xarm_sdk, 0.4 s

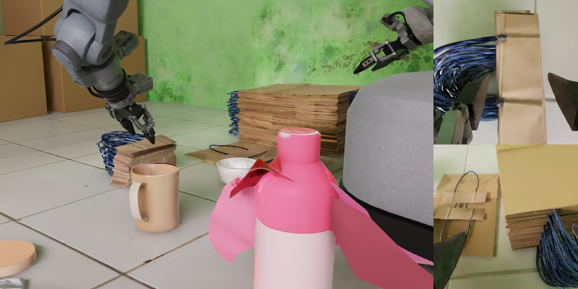R 293 -211 234, 79 12 -60, 16 -99 2, 101. L 499 311 102, 36 -56 -74, -93 -30 -22, 59. Camera -418 817 325, 77 -60 -23, -62 -79 0
right.set_servo_cartesian([292.7, -210.8, 233.8, 178.5, -53.2, 10.5])
right.set_gripper_position(850)
left.set_servo_cartesian([499.0, 310.6, 101.5, -163.3, -39.2, -82.8])
left.set_gripper_position(497)

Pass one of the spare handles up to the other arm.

left.set_servo_cartesian([499.7, 308.8, 88.6, -163.6, -38.8, -82.8])
left.set_gripper_position(500)
